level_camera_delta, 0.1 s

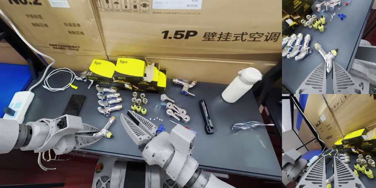R -54 413 174, -71 10 70, 64 50 58, 24. L -186 536 148, 44 87 24, 34 9 -93, 18. Camera 562, -2 85 53, 100 2 0

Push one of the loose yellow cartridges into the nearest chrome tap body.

R500500500500500500502 L498501500500500500482
